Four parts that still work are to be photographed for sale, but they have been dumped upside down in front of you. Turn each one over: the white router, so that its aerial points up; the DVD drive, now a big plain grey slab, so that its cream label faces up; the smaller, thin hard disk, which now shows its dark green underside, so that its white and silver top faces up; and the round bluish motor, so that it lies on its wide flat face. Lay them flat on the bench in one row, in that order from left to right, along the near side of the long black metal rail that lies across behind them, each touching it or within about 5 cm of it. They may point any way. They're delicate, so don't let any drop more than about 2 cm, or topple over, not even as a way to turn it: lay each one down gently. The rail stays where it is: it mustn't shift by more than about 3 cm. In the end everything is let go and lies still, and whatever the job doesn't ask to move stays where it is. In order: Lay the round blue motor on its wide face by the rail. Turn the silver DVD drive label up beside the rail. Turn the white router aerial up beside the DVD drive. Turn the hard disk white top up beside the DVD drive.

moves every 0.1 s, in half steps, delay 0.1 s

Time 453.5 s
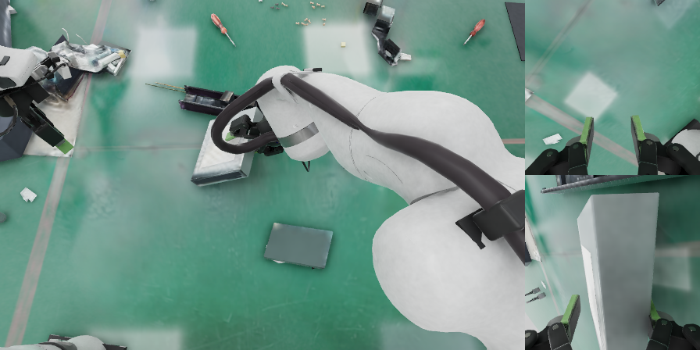C565 R482696362431571514569570483072e550575267 L395657341521597488568477431046e397545239

R501518496502500500517
R500520498502500500509
R500516500502500502508
R506512499
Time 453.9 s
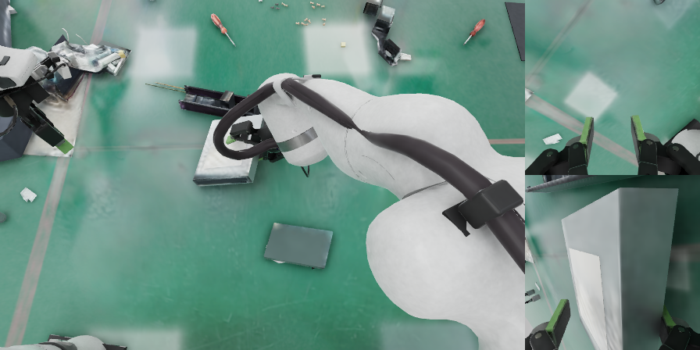C565 R482703362432572514570570483090e550579270 L395657341521597488568477431046e397545239

R510504498
R512496500
R500500500500500500500
hold
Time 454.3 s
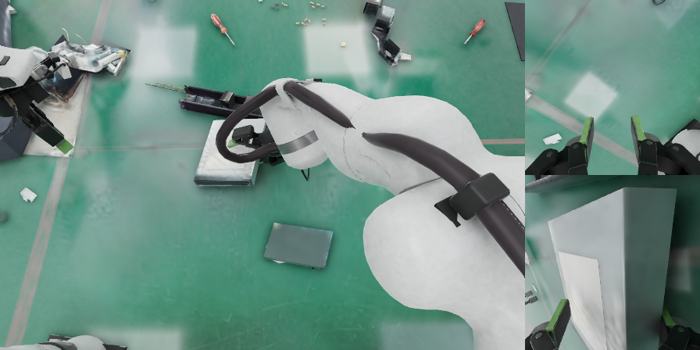C565 R483706362431571515569570483090e550581271 L395657341521597489568477431046e397545239

hold
hold
hold
R501500496
